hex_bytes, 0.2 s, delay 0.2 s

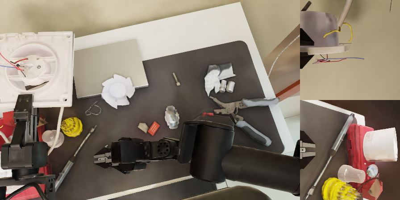R -128 764 35, -85 51 -8, -10 0 100, 8. L -234 528 128, -4 -8 100, 0 -100 -8, 11. Camera 789, 0 97 25, 100 0 0

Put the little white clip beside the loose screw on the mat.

7ED80D8057EF7EF814CD9800800800800800800FFF
